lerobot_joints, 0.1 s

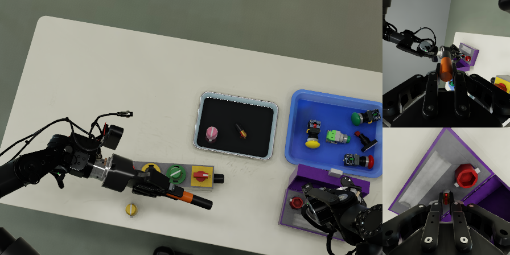R joints 99 -26 -60 96 29 -13 -22, 310 -306 52, 10 -14 -98, 81 58 0, 13. L joints -87 59 23 -103 17 -48 -19, 251 65 310, -11 -94 -32, -16 33 -93, 23. Camera 135 9 1374, 25 4 -97, 18 -98 0
{"right_j1.pos": 99.1, "right_j2.pos": -26.2, "right_j3.pos": -59.5, "right_j4.pos": 96.1, "right_j5.pos": 29.4, "right_j6.pos": -13.4, "right_j7.pos": -21.9, "right_grip.pos": 15, "left_j1.pos": -87.3, "left_j2.pos": 58.9, "left_j3.pos": 22.5, "left_j4.pos": -103.3, "left_j5.pos": 16.7, "left_j6.pos": -48.5, "left_j7.pos": -18.9, "left_grip.pos": 27}

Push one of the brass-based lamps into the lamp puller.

{"right_j1.pos": 99.1, "right_j2.pos": -26.2, "right_j3.pos": -59.5, "right_j4.pos": 96.1, "right_j5.pos": 29.4, "right_j6.pos": -13.5, "right_j7.pos": -21.9, "right_grip.pos": 0, "left_j1.pos": -82.2, "left_j2.pos": 57.7, "left_j3.pos": 20.4, "left_j4.pos": -104.7, "left_j5.pos": 21.7, "left_j6.pos": -45.9, "left_j7.pos": -25.0, "left_grip.pos": 9}
